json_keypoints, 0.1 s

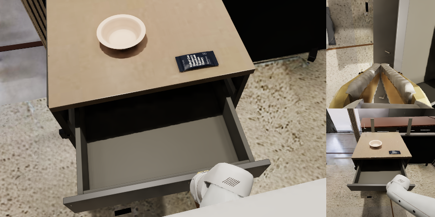R 357 -93 -111, 37 0 -93, 93 0 37, 0. Camera 153 60 688, 51 -12 -85, -22 -98 0
{"arm": {"points": [313.1, -92.7, 0.8, 347.9, -93.1, -114.5, 366.5, -93.2, -107.1]}}

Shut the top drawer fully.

{"arm": {"points": [319.1, -91.4, -5.9, 353.5, -91.5, -121.3, 372.1, -91.5, -114.0]}}
